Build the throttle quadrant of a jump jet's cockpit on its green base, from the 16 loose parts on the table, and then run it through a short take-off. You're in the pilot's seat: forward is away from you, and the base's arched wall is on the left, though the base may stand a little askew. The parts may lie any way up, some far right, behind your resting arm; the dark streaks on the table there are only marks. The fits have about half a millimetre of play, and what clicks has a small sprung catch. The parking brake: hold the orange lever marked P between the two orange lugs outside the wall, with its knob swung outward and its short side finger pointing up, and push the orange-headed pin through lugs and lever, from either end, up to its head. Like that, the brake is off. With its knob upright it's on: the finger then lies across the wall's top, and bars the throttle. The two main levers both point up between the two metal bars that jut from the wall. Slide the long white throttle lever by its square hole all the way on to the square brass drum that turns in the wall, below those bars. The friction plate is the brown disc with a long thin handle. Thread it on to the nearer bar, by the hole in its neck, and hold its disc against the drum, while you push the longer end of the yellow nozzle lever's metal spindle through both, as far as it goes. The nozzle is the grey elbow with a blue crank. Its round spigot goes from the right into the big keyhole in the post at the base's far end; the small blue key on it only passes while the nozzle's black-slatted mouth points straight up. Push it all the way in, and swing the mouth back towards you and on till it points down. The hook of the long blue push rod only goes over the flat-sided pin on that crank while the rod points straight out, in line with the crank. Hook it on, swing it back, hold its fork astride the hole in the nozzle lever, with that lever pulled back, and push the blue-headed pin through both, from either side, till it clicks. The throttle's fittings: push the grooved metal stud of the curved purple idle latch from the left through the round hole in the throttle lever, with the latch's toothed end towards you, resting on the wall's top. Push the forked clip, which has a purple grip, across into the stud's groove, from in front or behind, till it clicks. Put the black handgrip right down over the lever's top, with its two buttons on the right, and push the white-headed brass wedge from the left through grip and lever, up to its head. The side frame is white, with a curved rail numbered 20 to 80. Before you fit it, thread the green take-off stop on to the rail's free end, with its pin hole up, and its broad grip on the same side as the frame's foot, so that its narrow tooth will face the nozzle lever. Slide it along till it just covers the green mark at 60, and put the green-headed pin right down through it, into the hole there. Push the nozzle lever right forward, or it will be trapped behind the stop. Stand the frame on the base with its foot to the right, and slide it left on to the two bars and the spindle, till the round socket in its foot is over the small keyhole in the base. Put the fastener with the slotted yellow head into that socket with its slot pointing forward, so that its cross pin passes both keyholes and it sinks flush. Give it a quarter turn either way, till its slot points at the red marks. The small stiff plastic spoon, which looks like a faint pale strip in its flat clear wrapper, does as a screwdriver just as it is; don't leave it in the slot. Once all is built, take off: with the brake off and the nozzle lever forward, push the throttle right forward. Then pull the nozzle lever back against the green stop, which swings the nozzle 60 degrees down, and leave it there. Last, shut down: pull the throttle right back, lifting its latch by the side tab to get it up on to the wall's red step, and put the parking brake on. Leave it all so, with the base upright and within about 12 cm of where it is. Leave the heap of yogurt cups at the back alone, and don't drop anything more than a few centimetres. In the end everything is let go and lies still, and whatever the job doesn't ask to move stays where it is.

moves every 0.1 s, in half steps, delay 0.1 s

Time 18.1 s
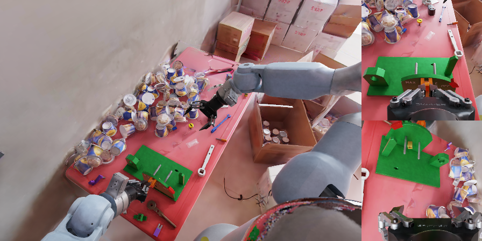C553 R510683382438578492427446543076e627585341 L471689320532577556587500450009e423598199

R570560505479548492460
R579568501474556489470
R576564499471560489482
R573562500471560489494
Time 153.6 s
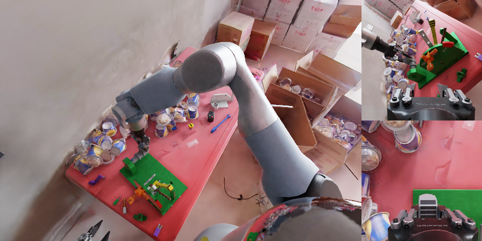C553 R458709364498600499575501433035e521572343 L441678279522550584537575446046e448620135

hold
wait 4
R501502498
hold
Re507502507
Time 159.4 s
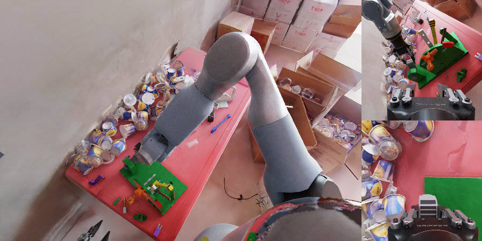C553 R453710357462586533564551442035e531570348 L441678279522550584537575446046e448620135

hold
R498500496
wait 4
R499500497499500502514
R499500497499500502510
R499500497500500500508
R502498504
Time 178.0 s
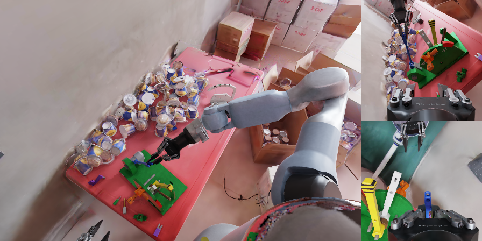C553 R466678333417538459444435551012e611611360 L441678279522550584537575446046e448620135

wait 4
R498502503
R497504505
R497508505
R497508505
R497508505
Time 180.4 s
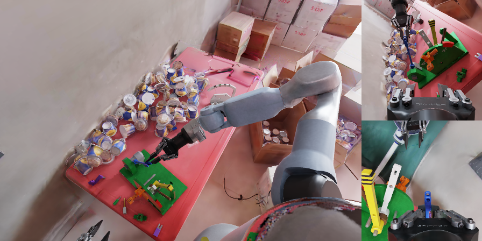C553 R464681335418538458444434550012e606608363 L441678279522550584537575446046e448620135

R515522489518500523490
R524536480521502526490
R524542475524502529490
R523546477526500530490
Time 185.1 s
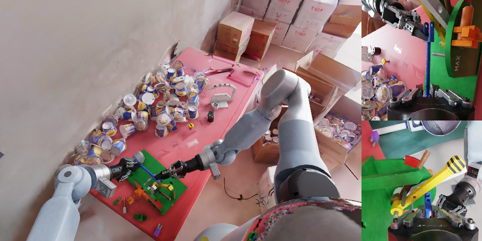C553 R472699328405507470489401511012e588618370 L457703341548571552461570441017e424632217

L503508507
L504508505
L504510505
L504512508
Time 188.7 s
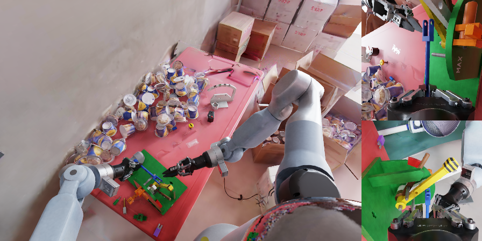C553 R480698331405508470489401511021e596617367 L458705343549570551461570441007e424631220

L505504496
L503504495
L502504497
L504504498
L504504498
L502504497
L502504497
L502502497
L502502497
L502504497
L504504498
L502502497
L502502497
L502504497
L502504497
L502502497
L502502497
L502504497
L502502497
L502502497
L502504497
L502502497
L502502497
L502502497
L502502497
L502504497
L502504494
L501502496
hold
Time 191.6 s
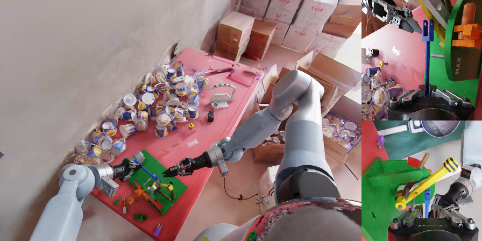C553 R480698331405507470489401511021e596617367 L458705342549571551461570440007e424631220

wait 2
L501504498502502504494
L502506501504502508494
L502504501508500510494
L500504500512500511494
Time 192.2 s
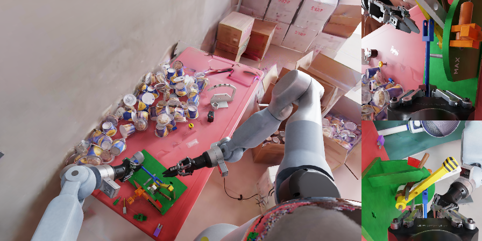C553 R480698331405507470489401511021e596617367 L458706343546571553457570443007e424632218

L500504500512500511494
L502504501510500510494e496492485
L502502501505500506494e497488493
hold
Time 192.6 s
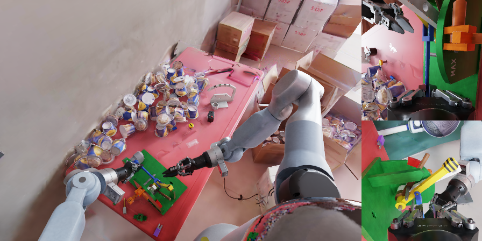C553 R480698331405507470489401511021e596617367 L458707342542570558452571448007e423632215

hold
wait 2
R484504513497508491500
R467506526496518481500
R465498539493526471500
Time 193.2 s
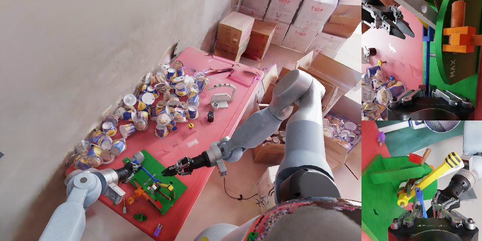C553 R477701334404515476482403513021e600616366 L458707342542570557452571448007e423631215

R470496550491532464500
R479488558490536462500
R487486557490536462500
R495482570489538460500
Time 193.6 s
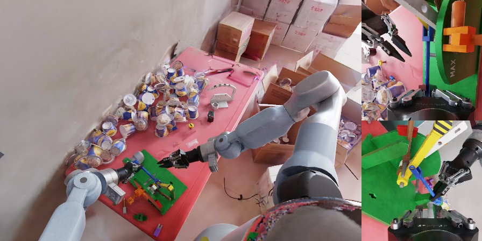C553 R474703348410543499458414527021e612615360 L458707343542570558452571448007e423631215

R502486577489540456500
R509486592490544452500
R514490595488544450500
R524496609490544452500
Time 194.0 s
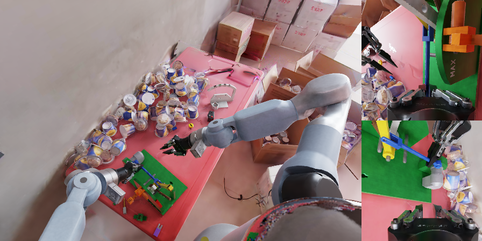C553 R477704367435574518442437552021e611613360 L458707343542570558452571448008e423631215

R535504622491544450500
R538510617494538457500
R537512608497530466500e420434517
R541520592495524472500e434444510
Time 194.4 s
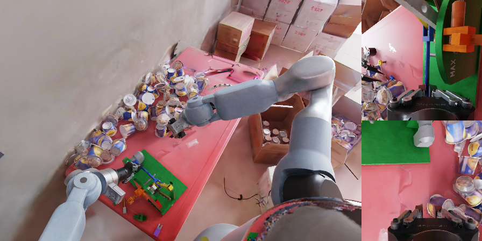C553 R486707388468591526442460571021e596603366 L458707343541570558452571448008e423631215

R540518586499520477500
R535524568499516484500
R531530553496512488500
R516544533497506493500e456482504
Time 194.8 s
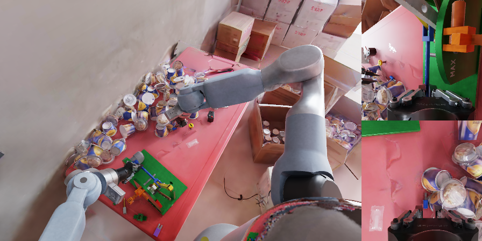C553 R493711403482595527446468578021e586596367 L458707343541570558452571448008e423631215

R500552522e448484505
R501548513495500494500
R501540513491502492500
R498532513491502492500
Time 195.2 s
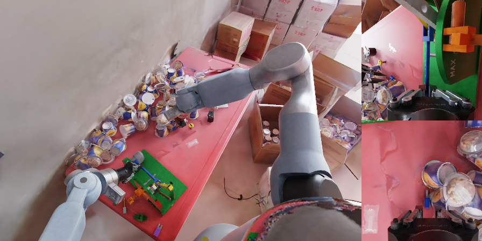C553 R492720406485596524446472579021e577594368 L458707343541570558452571448008e423631215

R496528509490500493500e446492501
R498516506493500495500e464490499
R504506508
R504504501
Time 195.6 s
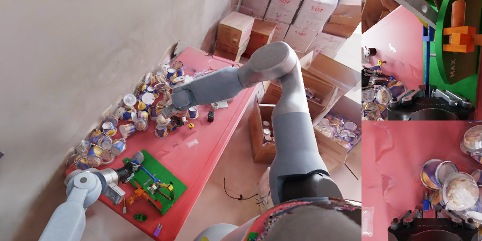C553 R491723407488597520445477580021e570594369 L458707343541570558452571448008e423631215

R502504497
R502504497
R502504497
hold
hold
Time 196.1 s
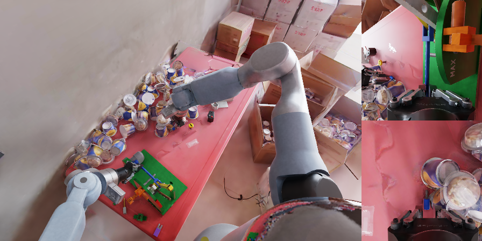C553 R491724407489597520445477580021e570594369 L458707343541570558452571448008e423631215

hold
R500504500
R499508502
R498508503
R498506503e481490496
R498506503e478488497
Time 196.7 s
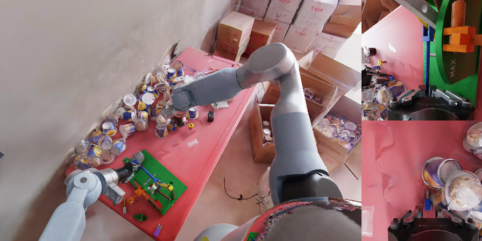C553 R491726407489597519445478580021e568594369 L458707343541570558452571448008e423631215

R500506507499500497500
R500506507
R499508504
R499510502
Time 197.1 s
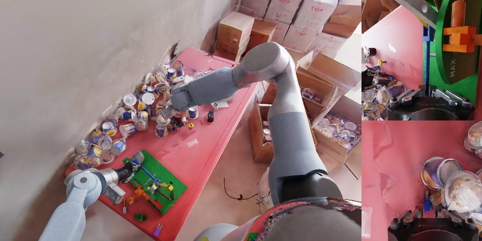C553 R491727408490598519444479580021e565593368 L458707343541570558452571448008e423631215

R497504501499502502479
R499502502499502502479e490492498
R502500501500502500488e491492496
R503500502501500498488
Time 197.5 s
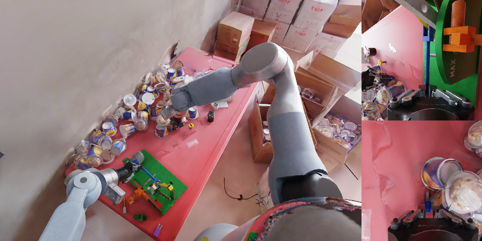C553 R491728408489598518445479581013e564593368 L458707343541570558452571448008e423631215

R502500501500500500488
R503496499
R504494498
R504490498
R504492498
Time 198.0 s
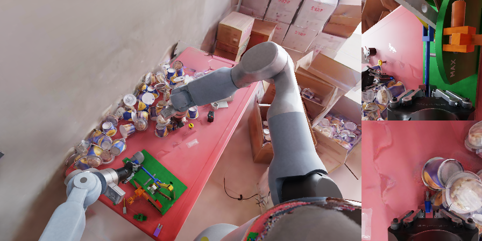C553 R491727407489598518445479581013e564592368 L458707343541570558452571448008e423631215

R504494498e493484495
R505494496e492482494
R503490495
R502492497
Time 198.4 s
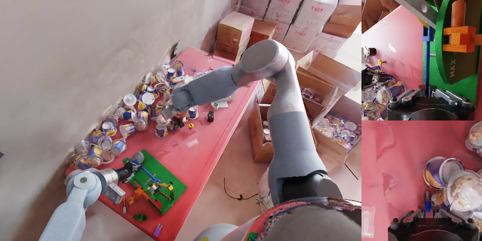C553 R492726406490598518445479581013e564590367 L458707343541570558452571448008e423631215

R502494497
R505494496
R505492496e495482494
R504494498e490482493
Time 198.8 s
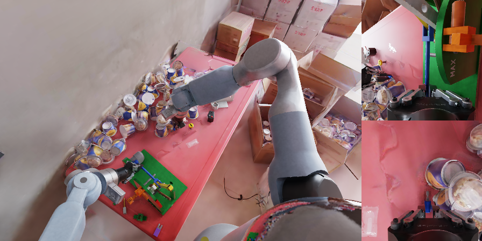C553 R493725405490598518445479581013e564588367 L458707343541570558452571448008e423631215

R504494498
R503494495
R503492495
R504492498
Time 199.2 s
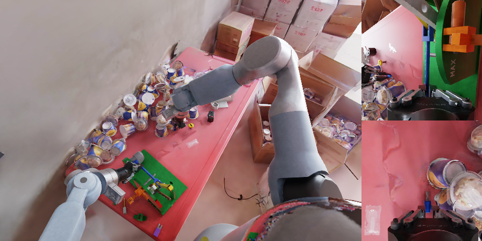C553 R493724404490598518445479581013e563586366 L458707343541570558452571448008e423631215

R505494496e493484493
R505494496e491482492
R505492496
R502494497
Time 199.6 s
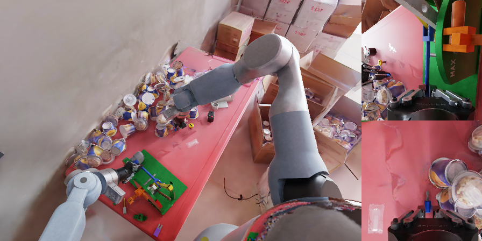C553 R494723403490598518445479581013e563584365 L458707343541570558452571448008e423631215

hold
hold
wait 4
R498490479497498498490
R495482455493496495490
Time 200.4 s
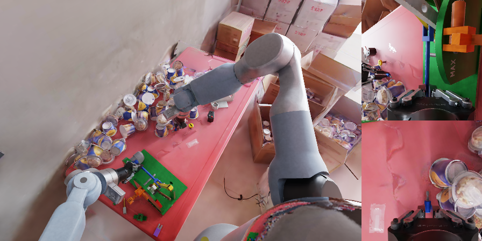C553 R495722402490598518445480581013e563582364 L458707343541570558452571448008e423631215

R488470423490494490490
R484460407486492488490
R477446386481488485490e449440462
R479440376478488480490e434436452
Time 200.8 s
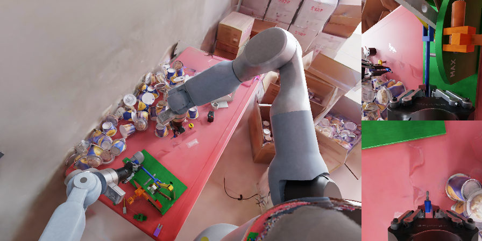C553 R492715383499600506440494580013e558576360 L458707343541570558452571448008e423631215

R477436372476486478490
R478438373474486477490
R477444372473484476490e420466450
R476448374471484475490e412476448
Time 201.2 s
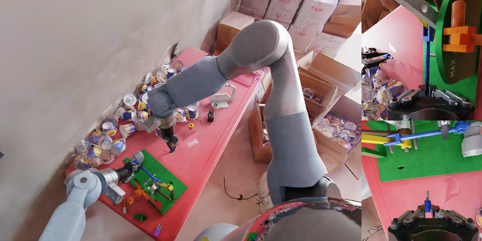C553 R489703355516598487434521572013e544567352 L458707343541570558452571448008e423631215

R483470391474486477490
R487492406478488480490
R497520434485492487490
R499536460490496493490
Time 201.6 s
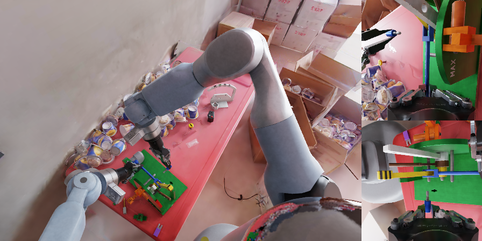C553 R487700335531591474433541562013e531567346 L458707343541570558452571448008e423631215

R506542480495498497490e471522499
R506542487e475518497
R506526495
R505510496
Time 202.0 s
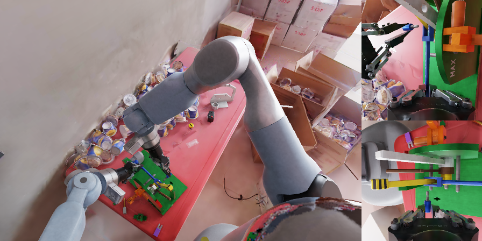C553 R488707332533590472433543561013e527571346 L458707343541570558452571448008e423631215

hold
hold
R493502493
R489502488501498498490
R492502490
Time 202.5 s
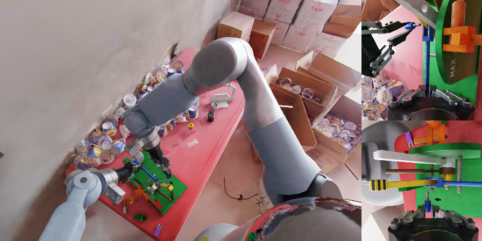C553 R487707331533590472433543560013e526571345 L458707343541570558452571448008e423631215

R496500495
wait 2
R497500498
R495502494
R493502493
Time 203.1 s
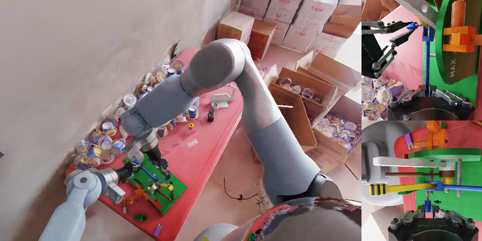C553 R486707330534590473433543560013e524571345 L458707343541570558452571448008e423631215

R495500494
R495500494
R493500493
R491500492
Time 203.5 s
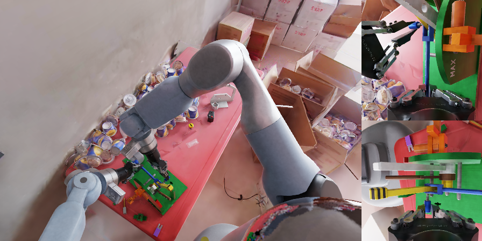C553 R485707329534590473433543560013e523572344 L458707343541570558452571448008e423631215

R493500493
R496500492
R494502491
R492502490
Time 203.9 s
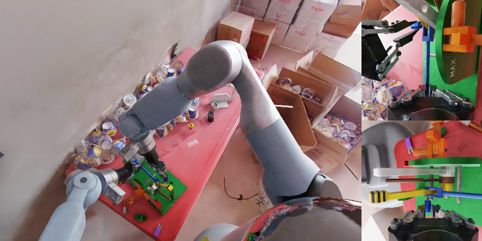C553 R484707328534590473433543560013e522572344 L458707343541570558452571448008e423631215

R493500493
R493500493
R492500490
R492500490
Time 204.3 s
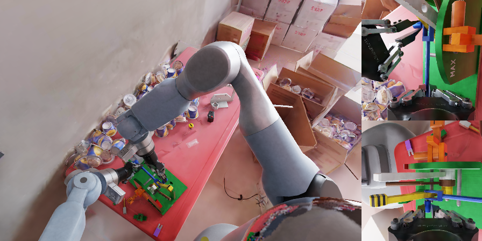C553 R483707327534590473433543560013e522572343 L458707343541571558452571448007e423631215

R493500493
R495500494
R496500495
R496500495
R496500495
R496500495
R496500495
R496500495
R496500495
R500500500
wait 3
R500500500500500500514
R500500500500500500507
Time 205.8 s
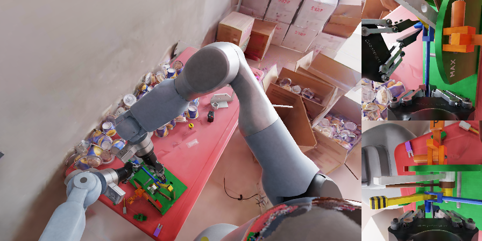C553 R483707326534590473433543560014e521572343 L458707343541571558452571448007e423631215

hold
hold
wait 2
R494482505
R488466511
